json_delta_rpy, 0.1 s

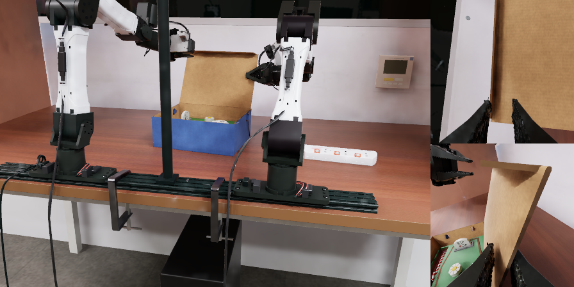R 501 -117 200, 26 96 -11, 93 -28 -24, 13. L 493 88 274, 74 -61 -28, -33 3 -94, 20. Camera -749 -257 367, 93 19 -31, 20 -98 1

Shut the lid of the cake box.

{"right": {"grip": 0.13}, "left": {"position": {"x": 0.0, "y": 0.1, "z": -0.5}}}
